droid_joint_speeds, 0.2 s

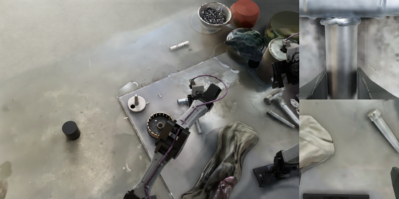R joints -11 86 110 -87 -6 -10, 279 -373 307, 46 2 -89, 1 -100 -2, 87. L joints -51 144 124 -48 -27 -42, 390 -63 18, 57 2 -82, -4 -100 -5, 26. Camera -193 311 1219, 50 -13 -86, -24 -97 0

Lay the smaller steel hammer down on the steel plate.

[0.00, 0.00, 0.00, 0.00, 0.00, 0.00, 0.00, 0.01, 0.06, -0.15, 0.16, 0.04, -0.02, 1.00]
